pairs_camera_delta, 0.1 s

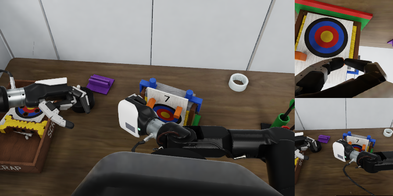R -3 39 827, 29 -26 92, -95 -12 27, 1, tips -5 133 175, -4 152 172, -14 122 115, -33 124 111, -52 128 109. L -180 48 706, 72 69 -4, 62 -62 49, 44, tips 10 110 183, 8 173 178, 17 123 114, 36 124 110, 55 128 108. Camera 815, 0 -61 -79

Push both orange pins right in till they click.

R: position x=+3 y=-6 z=+3 rotation rx=+0.1 ry=+0.1 rz=+0.2 grip=+2 middle middle_x=+0 middle_y=+0 middle_z=+0 ring ring_x=+0 ring_y=+0 ring_z=+0 | L: position x=+0 y=+0 z=+0 rotation rx=+0.0 ry=+0.0 rz=+0.0 grip=+6 thumb thumb_x=+0 thumb_y=+1 thumb_z=+0 index index_x=+0 index_y=+0 index_z=+0 middle middle_x=+0 middle_y=+0 middle_z=+0
